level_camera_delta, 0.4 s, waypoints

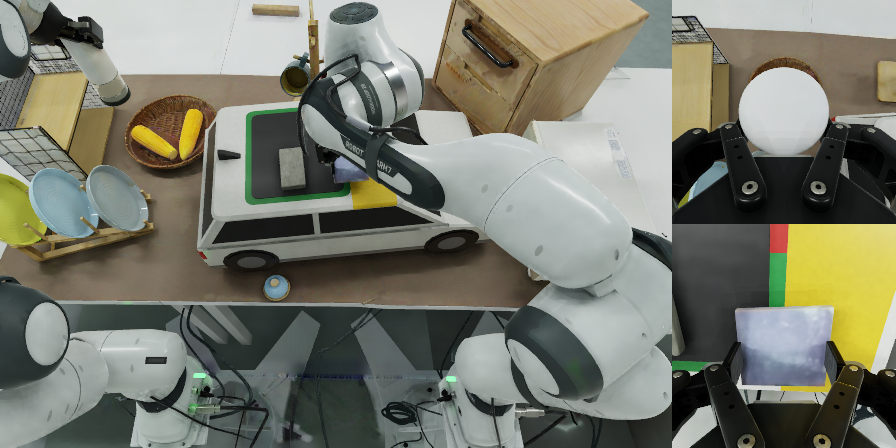R 18 703 517, 0 100 -4, 99 1 14, 69. L -508 530 695, -2 82 57, 100 0 4, 62. Camera 979, -1 88 48, 100 2 0

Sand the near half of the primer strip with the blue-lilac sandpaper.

R545507469504506499460 L500500500500500500460
